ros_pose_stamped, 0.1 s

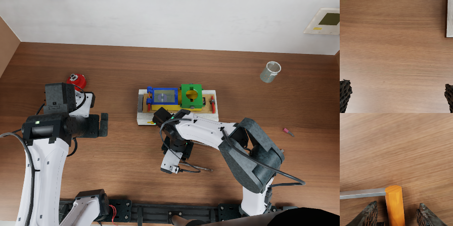R 199 -3 18, -15 1 -99, 30 95 -4, 36. L 237 277 204, 42 1 -91, 3 -100 0, 89. Camera -32 33 836, 45 0 -89, 3 -100 2
right_pose: {position: {x: 0.1986, y: -0.0026, z: 0.0175}, orientation: {x: -0.154, y: -0.985, z: 0.006, w: 0.077}}
right_gripper: {position: 0.0359}
left_pose: {position: {x: 0.2366, y: 0.2773, z: 0.2044}, orientation: {x: -0.977, y: -0.012, z: -0.215, w: 0.003}}
left_gripper: {position: 0.0889}

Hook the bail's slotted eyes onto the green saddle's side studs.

right_pose: {position: {x: 0.1974, y: -0.0038, z: 0.0160}, orientation: {x: -0.162, y: -0.984, z: 0.008, w: 0.079}}
right_gripper: {position: 0.0356}
left_pose: {position: {x: 0.2366, y: 0.2773, z: 0.2044}, orientation: {x: -0.976, y: -0.012, z: -0.215, w: 0.002}}
